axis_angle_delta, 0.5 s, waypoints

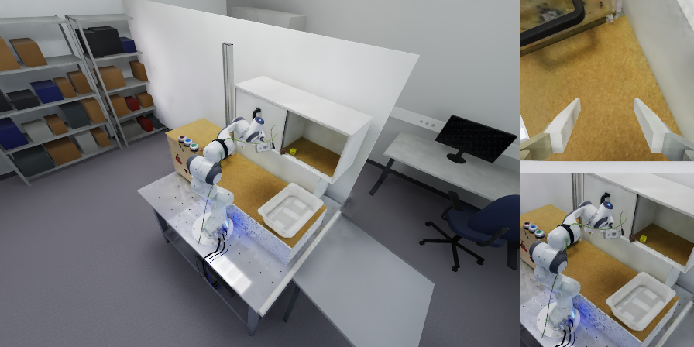R 398 110 276, 10 42 -90, 93 -35 -6, 68. Camera -615 -879 1257, 58 48 -66, 67 -74 6

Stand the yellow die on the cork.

position: 9.3 -19.4 0.0; rotation: 0.82 -0.45 0.36 13.0; gripper: 6.7
